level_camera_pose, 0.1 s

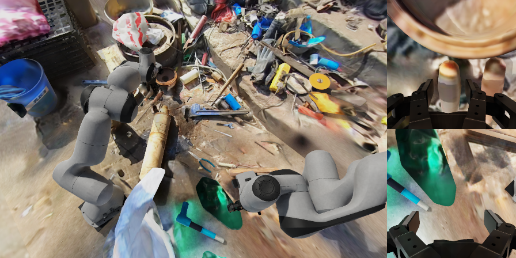R 188 946 145, 1 100 2, 96 -1 27, 85. L -284 1226 901, -7 100 -6, 83 3 -55, 43. Camera 1253, -1 89 45, 100 1 0
R547736286501600502596499527085 L429806475493600494583503445043

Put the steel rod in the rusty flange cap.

L429804475493600494583503445043
